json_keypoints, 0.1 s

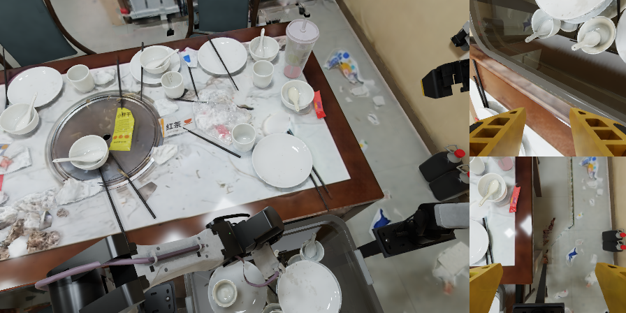R 270 -430 314, 48 -2 -88, -1 -100 1, 94. L 89 16 36, 12 -50 -86, -21 83 -52, 42. Camera -37 137 811, 43 -11 -90, -24 -97 0
{"right": {"points": [211.7, -428.3, 419.5, 270.1, -373.2, 313.6, 269.2, -487.2, 315.2]}, "left": {"points": [74.4, 76.1, 138.3, 82.9, 41.6, 19.6, 95.7, -9.9, 51.7]}}

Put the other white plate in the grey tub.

{"right": {"points": [211.7, -428.3, 419.6, 270.1, -373.2, 313.7, 269.3, -487.2, 315.4]}, "left": {"points": [134.2, 72.5, 159.0, 155.2, 24.9, 46.4, 174.1, -20.1, 86.7]}}
